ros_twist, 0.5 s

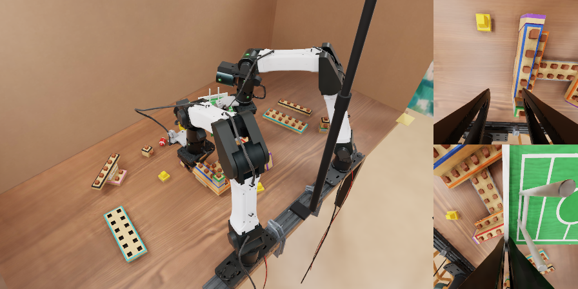R 339 -64 160, 3 7 -100, 90 -44 -1, 6. L 311 178 125, 9 0 -100, 8 -100 0, 50. Camera -251 601 912, 52 -48 -70, -68 -73 0

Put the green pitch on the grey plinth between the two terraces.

right_twist: {linear: {x: -0.190, y: 0.058, z: -0.097}, angular: {x: -0.02, y: 0.01, z: 0.67}}
right_gripper: {position: 0.000}
left_twist: {linear: {x: 0.001, y: 0.000, z: 0.000}, angular: {x: 0.00, y: 0.00, z: 0.00}}
left_gripper: {position: 0.052}
